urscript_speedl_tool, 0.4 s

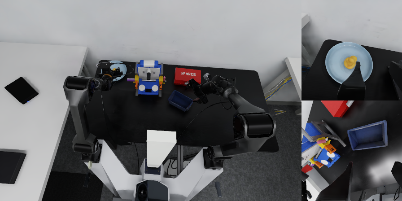R 234 781 451, -30 91 30, 57 42 -71, 69. L -221 852 665, 9 51 86, 99 -17 -1, 57. Camera 988, 2 89 46, 100 -2 0

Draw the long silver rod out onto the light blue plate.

speedl(in_tool([0.009, -0.087, 0.052, 0.03, -0.27, 0.63]), a=5) # right
rq_move(100) # right
speedl(in_tool([-0.013, 0.029, -0.021, 0.10, -0.33, -0.60]), a=5) # left
rq_move(110) # left
